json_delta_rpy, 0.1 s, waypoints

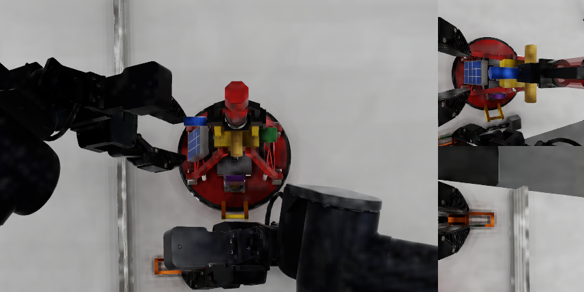R 300 42 24, 2 50 -87, 100 -3 0, 16. L 458 50 155, -4 -57 -82, -100 8 0, 46. Camera 203 11 1071, 25 -2 -97, -8 -100 0

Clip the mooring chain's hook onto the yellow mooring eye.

{"right": {"position": {"x": 1.5, "y": -1.9, "z": 17.9}, "rotation": {"roll": 0.0, "pitch": -0.2, "yaw": 0.2}, "grip": 0.00}, "left": {"position": {"x": 0.3, "y": -0.6, "z": 0.6}, "rotation": {"roll": -0.3, "pitch": -0.2, "yaw": 0.0}}}
